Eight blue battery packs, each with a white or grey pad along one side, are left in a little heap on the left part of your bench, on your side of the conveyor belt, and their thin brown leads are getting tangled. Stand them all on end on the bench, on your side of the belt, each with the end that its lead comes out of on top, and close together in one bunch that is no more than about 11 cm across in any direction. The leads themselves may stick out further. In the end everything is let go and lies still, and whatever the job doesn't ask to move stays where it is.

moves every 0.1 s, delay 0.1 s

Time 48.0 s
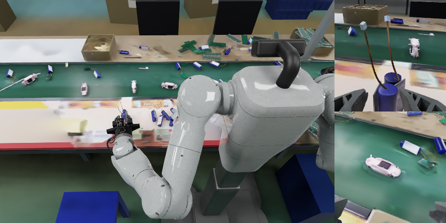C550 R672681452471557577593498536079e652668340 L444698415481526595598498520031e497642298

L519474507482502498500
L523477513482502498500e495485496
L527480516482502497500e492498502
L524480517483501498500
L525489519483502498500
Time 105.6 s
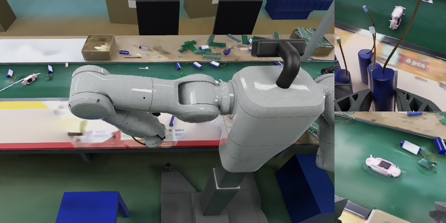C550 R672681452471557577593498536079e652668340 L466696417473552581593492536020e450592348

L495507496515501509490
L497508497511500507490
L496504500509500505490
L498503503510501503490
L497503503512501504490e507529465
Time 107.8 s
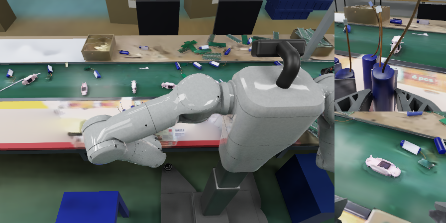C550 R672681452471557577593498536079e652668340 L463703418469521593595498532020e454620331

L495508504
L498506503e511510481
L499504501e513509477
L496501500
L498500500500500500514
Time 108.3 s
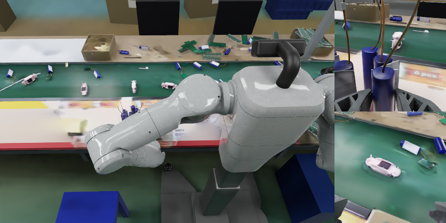C550 R672681452471557577593498536079e652668340 L462706419469521593595497532020e457624326

L499500501500500500509
L500499501500500500506e503501495
L500499500e503501495
hold
hold
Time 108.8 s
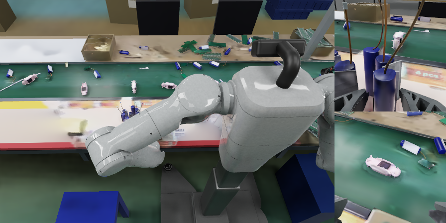C550 R672681452471557577593498536079e652668340 L461706419469521593595498532029e458624325

L501495497
L502489495
L503479491e507483481
L504472488499499501500e511477473
L488468484495495503500
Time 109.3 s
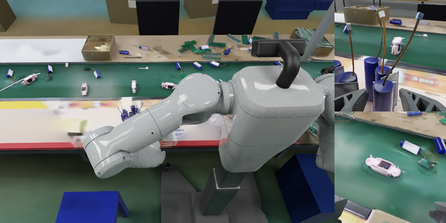C550 R672681452471557577593498536079e652668340 L463700417469521593595498532029e459618321

L476466483492494504500
L465467483490494505505e514450480
L459469484490493505505e520452479
L455466485490492506500
L457467485490494506500
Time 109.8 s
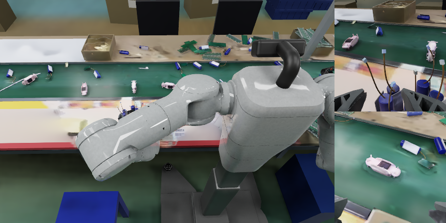C550 R672681452471557577593498536079e652668340 L447685408456533583589509544033e465597312

L457466486490494506500
L456467485489494506500
L458466487490494505500
L456466486489494506500
L457465486489495506500e516469506
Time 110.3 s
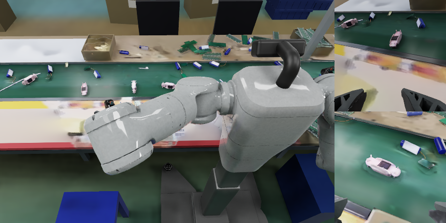C550 R672681452471557577593498536079e652668340 L424670399443544569582525552033e476578308

L455465485489495506500e514471508
L455467485488495506500
L454466485488495506500
L456467485488496505500
L457469485488496505500
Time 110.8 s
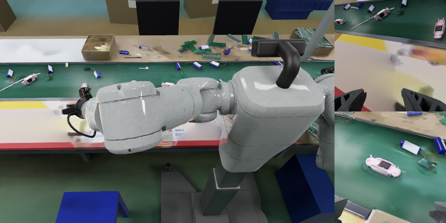C550 R672681452471557577593498536079e652668340 L402655391433552552574543552033e482567311

L460482486488497505500
L463495487489499504500
L472501490491500501500
L497507497490501500500
L520515505488503500500
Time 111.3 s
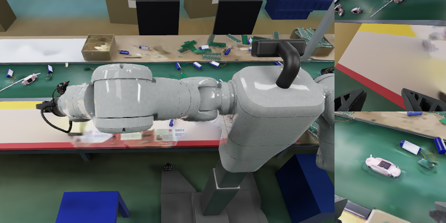C550 R672681452471557577593498536079e652668340 L386651385428557539569556546033e479563318

L520513508492503499500
L521509509494503498500
L527509509492504497500
L529509510493505496500
L527508510493505496500
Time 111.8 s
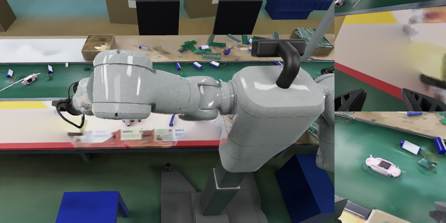C550 R672681452471557577593498536079e652668340 L398657389432565534573559533033e478560322

L530510510492505495500
L528509510493505496500
L528509510494505496500
L531510511493505495500
L528509510494505495500e500493512
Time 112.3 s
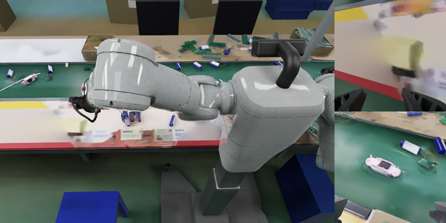C550 R672681452471557577593498536079e652668340 L412663393440574530580557520033e479557325

L528509511494505494500e499493513
L531510510493505494500
L528509511494505495500
L528510510494504494500
L531511511493504494500
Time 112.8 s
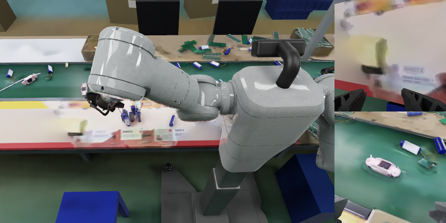C550 R672681452471557577593498536079e652668340 L426668398450583526587549508033e477556330

L528509511494505495500
L528509511494505494500
L531510511493504493500
L528509511494504494500
L527509511494504495500
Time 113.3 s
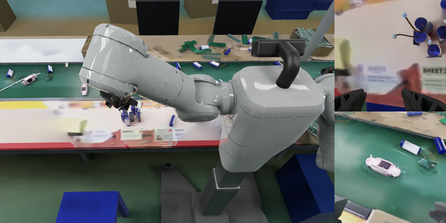C550 R672681452471557577593498536079e652668340 L441674403462591519592539497033e472558336

L530510510493504494500
L527508510494504494500
L526508511494504494500
L529510512493504494500e490504528
L526509511495503495500e494501528
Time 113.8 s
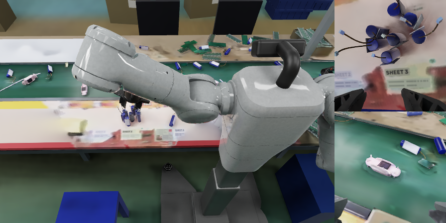C550 R672681452471557577593498536079e652668340 L457679407473596510595528488033e465562344

L525509510494503495500
L529510511493503494500
L526508511494503495500e495504529
L526509511494503494500e500501533
L528511511493504494500
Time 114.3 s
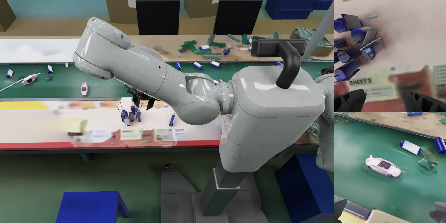C550 R672681452471557577593498536079e652668340 L471684412484599500597516481033e461566359

L526510509494503494500
L527509510494503494500e505502535
L530510512492503494500e512498543
L526509510493503495500
L527510509493503494500
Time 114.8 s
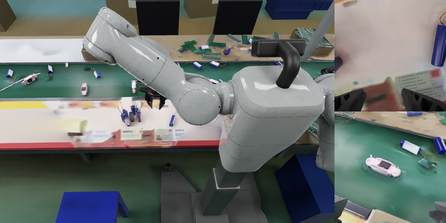C550 R672681452471557577593498536079e652668340 L485690417495599488597502476033e463568376

L530511510492502493500e517502541
L524509510494502494500e521497537
L520508508493503495500
L522509507491503493500
L519507507494502495500
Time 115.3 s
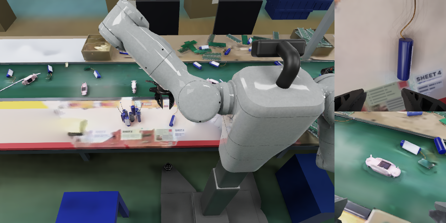C550 R672681452471557577593498536079e652668340 L498694421506597475596487473033e469570392

L512505506497501497500e519497521
L509503503e522491517
L502503502
L504505500
L507506501
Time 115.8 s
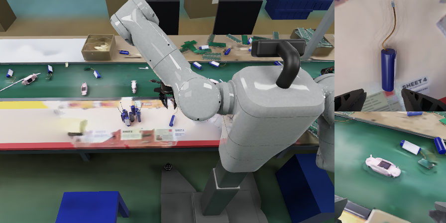C550 R672681452471557577593498536079e652668340 L503697423509595471595482473033e475571401

L506507501e517497513
L505508500e518496514
L501509498
L502509498
L502505499
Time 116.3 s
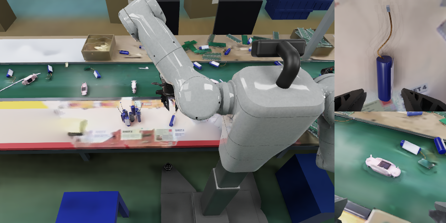C550 R672681452471557577593498536079e652668340 L505701423509595471595482473033e480571405

L502504500
L503504500e510499507
L503505500e511498508
L501504499
L501504499
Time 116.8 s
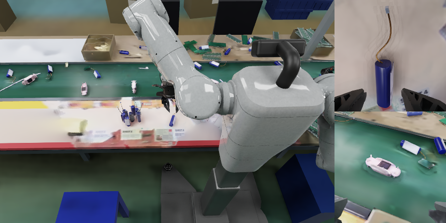C550 R672681452471557577593498536079e652668340 L505704422509595471595482473033e483572407

L501504499
L501502499
hold
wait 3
L504505498502500506500
L506510496503501512500
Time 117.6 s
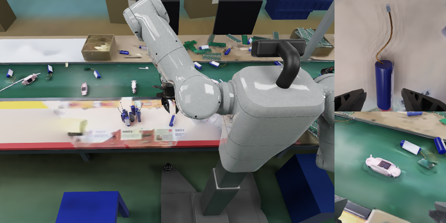C550 R672681452471557577593498536079e652668340 L505705422508596472595485473033e483573409

L506511492501502507500
L503512493
L500512494
L500512495
L500511497
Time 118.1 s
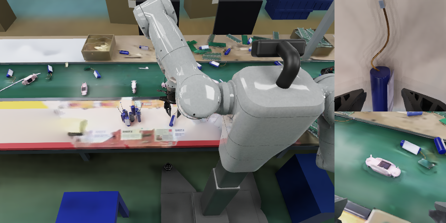C550 R672681452471557577593498536079e652668340 L507711420500597474596493472033e489574413

L500509498
L501506499
L501504500
L501502500500500500468
L501501501500500500468
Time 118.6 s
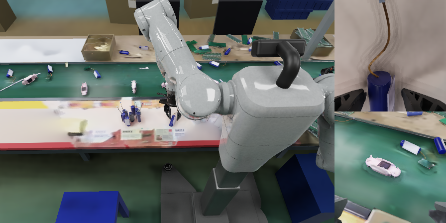C550 R672681452471557577593498536079e652668340 L507714419499596474596493472028e489577415

L501500501500500500479
L501500501500500500479
L501500501500500500479
L500494501
L500488501
L497478499502499499490
L494473497504497499490
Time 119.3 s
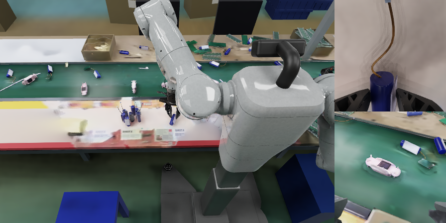C550 R672681452471557577593498536079e652668340 L506711419500597474596493472022e488575412

L482478494509495498490
L472486491513493497490e460484454
L476492488509493497490e466491461
L477493489509493497490
L471493491512493497490
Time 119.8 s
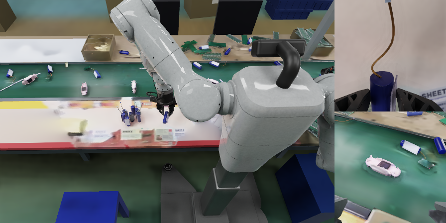C550 R672681452471557577593498536079e652668340 L496703417505600491598493480022e475566396

L474494489510493497490
L474494489510493498490
L470494488512492498490
L474495488510493499490
L473495488510493499490
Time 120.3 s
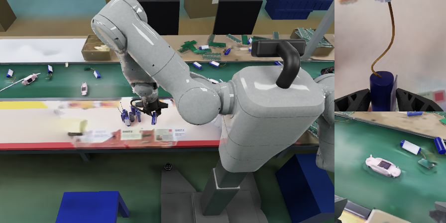C550 R672681452471557577593498536079e652668340 L481701413508599514599493489022e468561378

L471494489513492499490
L476496489509493500490e497497480
L481497489510493500490e495500481
L480495493516491499490
L483497490516490500490
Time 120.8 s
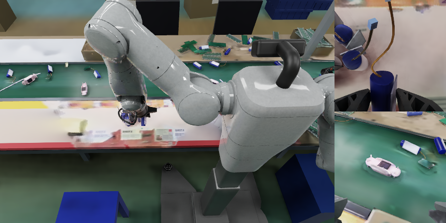C550 R672681452471557577593498536079e652668340 L468698410506593537600494500022e467560369

L489499492516490501490
L495501494516490501490
L497501495515490501490
L498501495515490502490
L498501496516490503490
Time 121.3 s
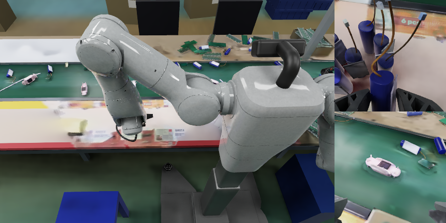C550 R672681452471557577593498536079e652668340 L463696409494576565599495515022e460568363

L498503495515491503490
L497504495515491503490e481539482
L496505497515490504490e483543467
L496504499515490505490
L496503501516490506490
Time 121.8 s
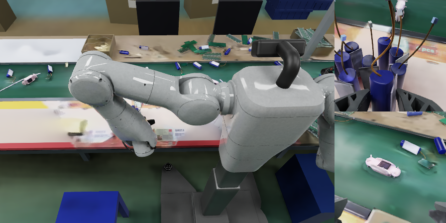C550 R672681452471557577593498536079e652668340 L461697408476553582595497530022e451587354

L496503502516490506490
L498503504516490506490e499553475
L500504505516491507490e502556480
L501505506513494505490e504545483
L503507507509496503490e505535483
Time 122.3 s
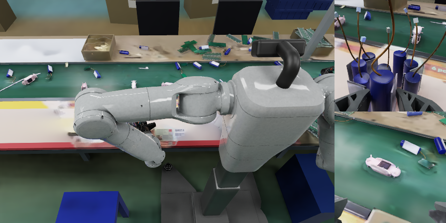C550 R672681452471557577593498536079e652668340 L458698408461532586591499542022e450605342

L503507507505498502490e506524484
L501505506
L500504504
L500504503e506506483
L500504503e509507477
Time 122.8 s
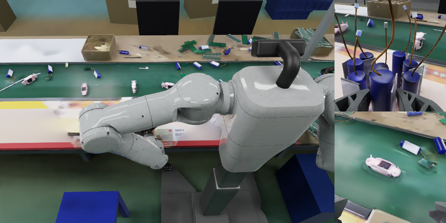C550 R672681452471557577593498536079e652668340 L459701410458526587590498544022e451614336

L497503503
L498501503
Le502502495
Le502501495
hold
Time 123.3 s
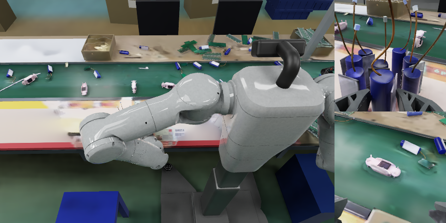C550 R672681452471557577593498536079e652668340 L458702410458526587590498544022e454616330

hold
hold
L499504503
L498508506
L499509505e510512484
L499507503e513512477
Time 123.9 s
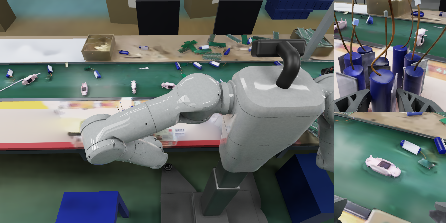C550 R672681452471557577593498536079e652668340 L458704412458526587590498544022e454618330

L497503500
L499501502
L500501501501500499514
L501500500501500499509e506503491
L501500500500500500506e506503491
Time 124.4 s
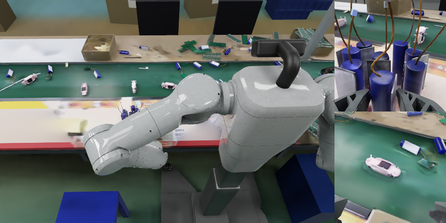C550 R672681452471557577593498536079e652668340 L457706412458526587590498544027e457621324

hold
hold
hold
L501498499
L502496498
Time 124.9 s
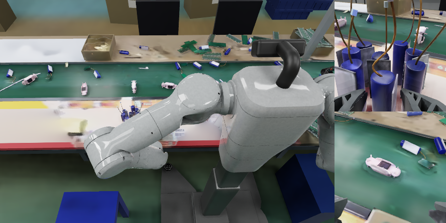C550 R672681452471557577593498536079e652668340 L457705412458526587590498544031e458621322

L502493496e508495485
L501491495499500499500e510493482
L501489494493499496500
L502488494487499494500
L505484493484503494529
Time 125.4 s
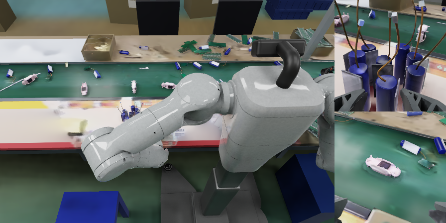C550 R672681452471557577593498536079e652668340 L458702409458534584589497546031e460613318

L504483490483505494529e509445490
L501483485484508496517e519445483
L498482483485511496500
L496482477487511497500
L496480474490510498500
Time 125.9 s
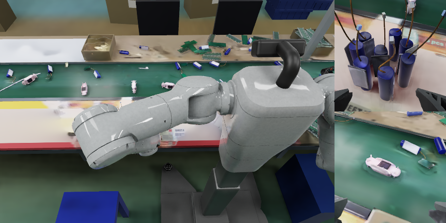C550 R672681452471557577593498536079e652668340 L460695402474561575594499534059e465588314

L498486477494505499500
L500489484
L502494492
L501499496
hold
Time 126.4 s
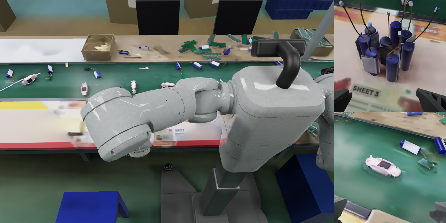C550 R672681452471557577593498536079e652668340 L460689394480567572596500528059e474575312

hold
hold
hold
hold
hold
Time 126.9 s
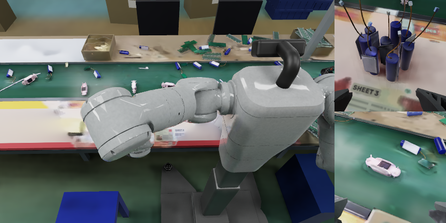C550 R672681452471557577593498536079e652668340 L460690394480567572596500528059e474574312

hold
hold
hold
hold
hold
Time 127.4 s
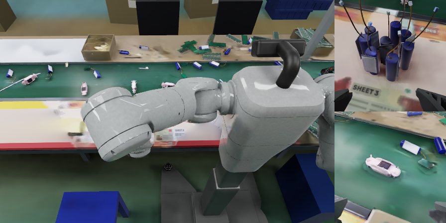C550 R672681452471557577593498536079e652668340 L460689394480567572596500528059e474574312

hold
hold
hold
hold
hold
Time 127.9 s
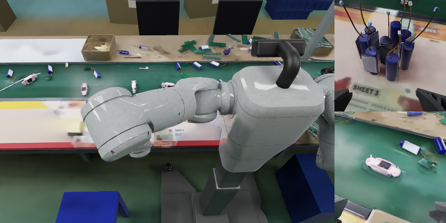C550 R672681452471557577593498536079e652668340 L460689394480567572596500527059e474574312

done
